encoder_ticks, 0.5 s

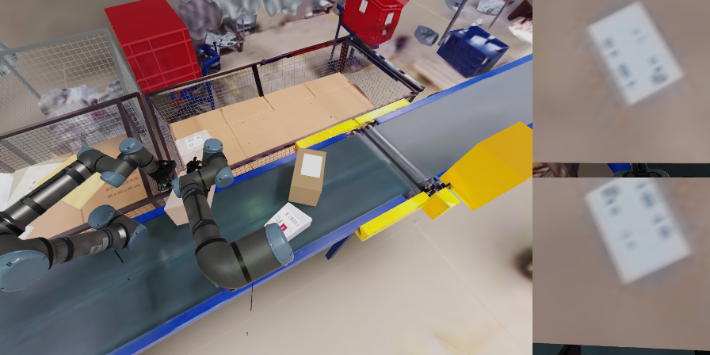R joints -43 -75 -122 -74 107 -58, 283 -79 592, -22 19 -96, 95 27 -17, 88. L joints -97 -56 -132 -78 76 71, 247 75 606, 5 -26 -96, -98 -21 0, 0. Camera -150 -550 1628, 50 19 -85, 35 -94 0
1559,1200,656,1208,3269,1386,88,949,1412,550,1165,2911,2851,0

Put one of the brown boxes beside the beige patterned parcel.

1497,1010,844,1254,3270,1523,88,1087,1132,774,1131,2895,3194,0
